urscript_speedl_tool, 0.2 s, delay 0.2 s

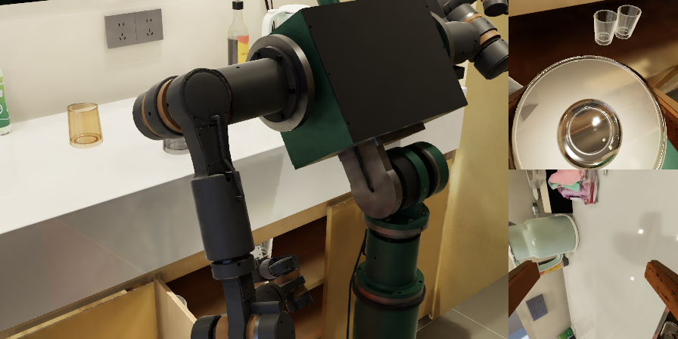R 412 366 1689, -49 64 59, 40 77 -50, 72. L -3 827 1271, -21 58 79, 97 -1 26, 70. Camera 543, 0 40 92, 100 0 0

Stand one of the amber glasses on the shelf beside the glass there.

speedl(in_tool([0.000, 0.000, 0.000, 0.00, 0.00, 0.00]), a=5) # right
rq_move(0) # right
speedl(in_tool([-0.025, -0.103, 0.231, 0.72, 0.02, -0.50]), a=5) # left
rq_move(155) # left
